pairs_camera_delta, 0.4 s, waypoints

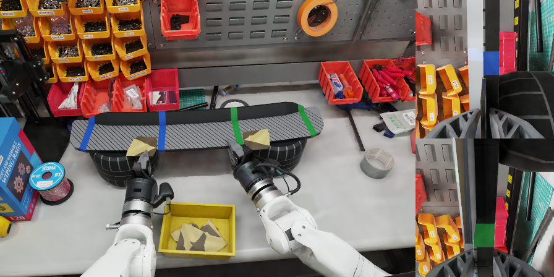R 54 20 913, -45 -68 58, 0 65 76, 13. L -172 43 887, -1 -77 64, 0 64 77, 8. Camera 849, 0 -66 -76

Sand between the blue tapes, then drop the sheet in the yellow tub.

R: position x=+0 y=+0 z=+0 grip=-10 | L: position x=+3 y=-2 z=-4 rotation rx=+0.1 ry=-0.1 rz=+0.0 grip=-8
